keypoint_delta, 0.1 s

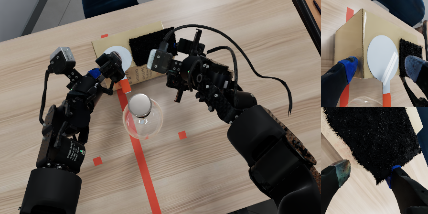R 28 739 359, -38 71 59, 28 -52 81, 41. L -121 693 325, 23 53 81, 71 -66 23, 63. Camera 817, 0 95 30, 100 0 0

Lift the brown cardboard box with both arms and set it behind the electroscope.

R489505498495496498493503492 L506504502501502496508497499
